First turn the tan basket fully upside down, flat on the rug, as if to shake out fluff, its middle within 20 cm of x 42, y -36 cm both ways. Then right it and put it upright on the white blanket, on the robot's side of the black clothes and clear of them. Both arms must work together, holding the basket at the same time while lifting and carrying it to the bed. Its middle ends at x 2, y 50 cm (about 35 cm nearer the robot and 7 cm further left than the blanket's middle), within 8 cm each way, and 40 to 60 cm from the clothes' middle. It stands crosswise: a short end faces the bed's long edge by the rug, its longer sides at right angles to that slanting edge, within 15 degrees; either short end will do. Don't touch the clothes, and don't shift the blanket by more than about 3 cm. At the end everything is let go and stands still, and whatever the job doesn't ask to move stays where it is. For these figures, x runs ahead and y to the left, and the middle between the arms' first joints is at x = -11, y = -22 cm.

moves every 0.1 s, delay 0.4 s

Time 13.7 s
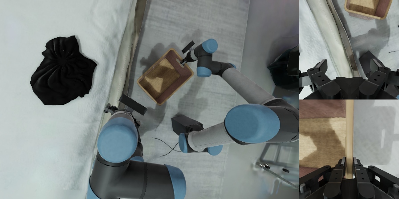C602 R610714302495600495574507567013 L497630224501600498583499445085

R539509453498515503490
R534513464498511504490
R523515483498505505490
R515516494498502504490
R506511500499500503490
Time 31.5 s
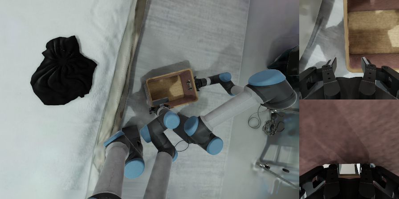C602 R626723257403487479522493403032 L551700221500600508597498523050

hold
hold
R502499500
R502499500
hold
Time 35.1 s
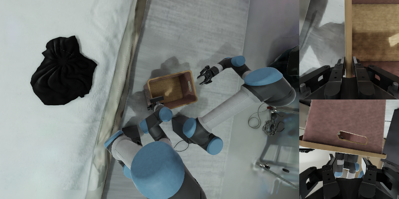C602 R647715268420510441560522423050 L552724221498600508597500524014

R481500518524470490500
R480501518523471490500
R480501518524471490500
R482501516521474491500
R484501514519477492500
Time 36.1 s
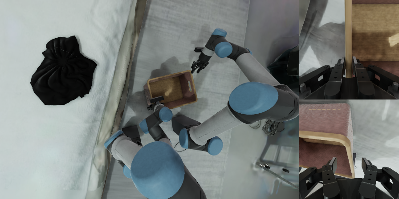C602 R633711284495575434597520515050 L552724221498600508597500524014

R499502499
hold
R499501499
hold
hold
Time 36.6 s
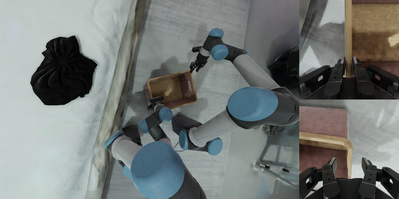C602 R632711285502579438596516524050 L552724221498600508597500524014

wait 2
R501509494499500500500
R502516489498500500500
R502525482
R502527479
R502525480
R502520484
R501512491499500500460
R501507495499500500460
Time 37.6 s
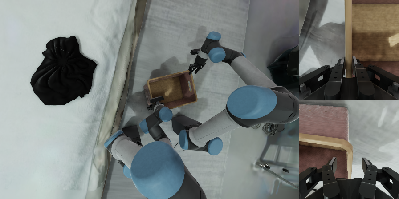C602 R632717281502578437596516524050 L552724222498600508597500524014

R501501499499500500460
R501500501500500500466
R501500501500500500481
R500500500500500500487
R501500500499500500487
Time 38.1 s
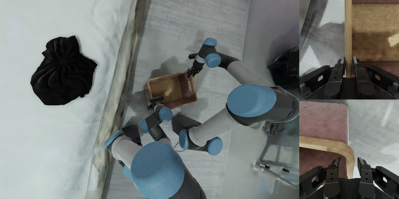C602 R632723276502578437596517523026 L552724222498600508597500524014

R501500500499500500487
R499490499 L499490500
R498481498 L497481500
R496461498500501500490 L494462500
R494450497 L491451500500501500490
R493433496500502500490 L488434500
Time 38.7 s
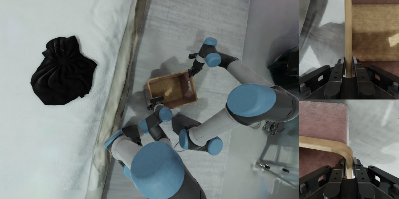C602 R632722277502577437596517523013 L552724222498600508597500524014

R492426496 L487427500500502500490
R492420497 L487421500
R491420497501501500490 L487422500
R492420497501502500490 L487423500500501500490
R491419497 L486423500
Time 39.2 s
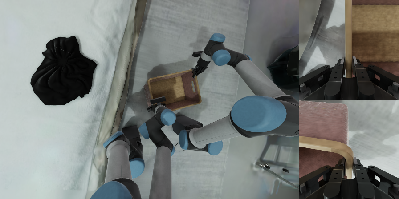C602 R630703275501577436596517522013 L549704221498600508597500523014

R491419497501502499490 L486422500500502500490
R491419497 L486423499
R490420495501502499490 L484423499500502500490
R488421494501502500490 L481424499500502500490
R483423491501504500490 L474426499500503500490
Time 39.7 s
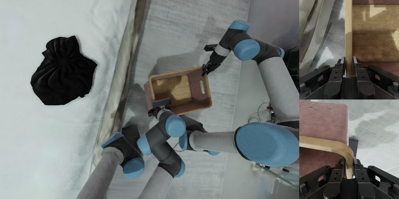C602 R626668273499577436596518520013 L543668222499600508598499520014

R479424489501504500490 L470428498500504501490
R473428485501505499490 L463432497499505501490
R470431482501505499490 L458434496499505501490
R463437477501507499490 L450440495499506500490
R459440475501507500490 L446443495500507500490
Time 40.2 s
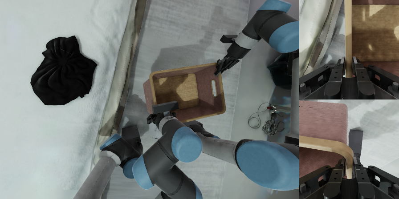C602 R619633270496577436597518516013 L535634221500600509599499516014

R453447471501508499490 L439451495500508500490
R450451469501509499490 L435455494500509501490
R445459465501510499490 L430463494499509501490
R443464463501510500490 L429466494499510501490
R440471461501510500490 L426474494499510500490
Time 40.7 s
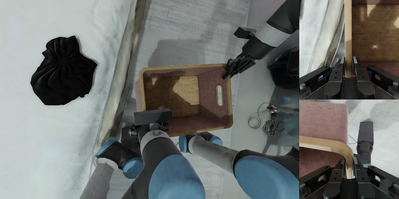C602 R603605260491577437598517507013 L515606220501600509600499507014

R438474460500510500490 L425478493499510500490
R437479460500511499490 L425483493499510500490
R436481459500511499490 L425484494499510500490
R435484459501511499490 L426486493499510500490
R435484459501510500490 L427487492499510500490
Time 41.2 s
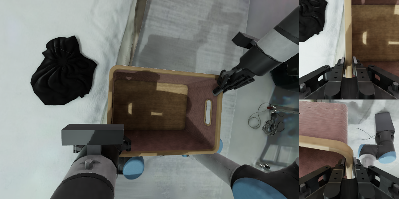C602 R577588244482577439598517492013 L484589218502600509600499492014

R435487459501509500490 L429489489499509500490
R435487459500509500490 L429490488499509500490
R434490459500508500490 L430492485499507500490
R434491459500507500490 L430494483499507500490
R434495459500506499490 L431497479499506500490
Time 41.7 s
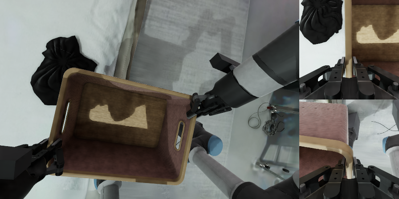C602 R548581227472577443596517476013 L451582215503600509597499476014

R433497460500505499490 L431499477499505500490
R433501460500504499490 L431502472499503500490
R433502461 L432505468500502499490
R434506461 L433509462
R434509462 L434512459
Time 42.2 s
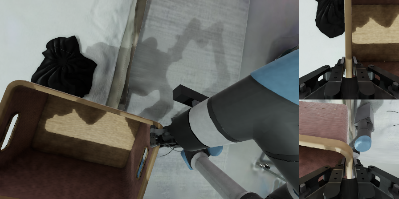C602 R517577208466577447592517465013 L420578208503600508594500465014

R437514463500498500490 L437516454499498500490
R439517465500496500490 L439518452499496500490
R441519467500495500490 L442521449499495500490
R441520467500495500490 L442522448500495499490
R443522467500495500490 L444525448500495499490
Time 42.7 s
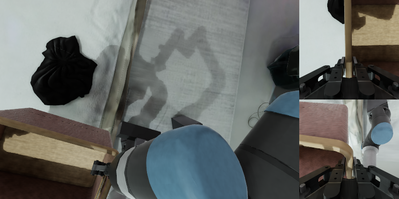C602 R487579191465578448592517463013 L390580193504600508593500463014

R442524467500495500490 L444526448500494499490
R444529468499495499490 L446531450499495499490
R445533469499495499490 L447535451499495499490
R459541477500496500490 L461543464500496499490
R471545485 L473547475
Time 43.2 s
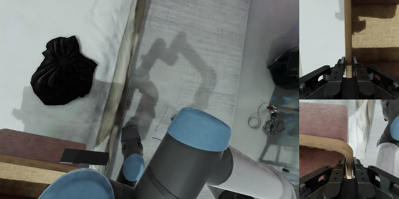C602 R461588176469578445594517471013 L364589170503600508595500470014

R488542494 L489544490
R494537497 L495539495
R500528500 L500530499
R500521500 L501523499
R500511500 L501514499
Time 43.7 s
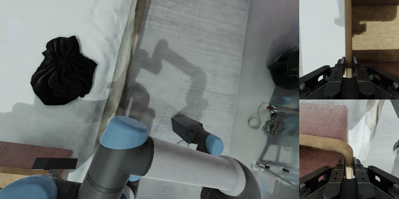C602 R443604165472578444596517476013 L346605154502600508597500476014

R501507500 L501510499
R501503500 L501505499
L501503499
L501502499
L501502499
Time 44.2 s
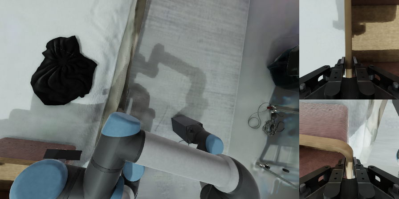C602 R442615165472578443596517476013 L345616154503600508597499476014

L501502500
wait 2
R500499500500500500537 L501501500500500500536
R500499500500500500537 L501501500500500500536
R500499500500500500537 L501500500500500500536
R500499501500500500526 L500499500500500500524
R501497502500500500514 L500496500500500500512
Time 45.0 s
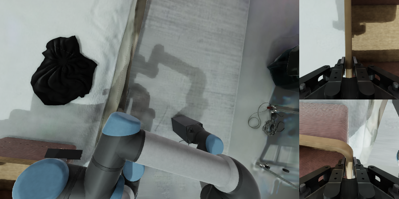C602 R442616165472578443596517476013 L345617153503600508597499476014

R501495504 L499494500
R503488509 L499485499
R505482513 L498479498
R508474519 L498468497
R509469522 L498463497
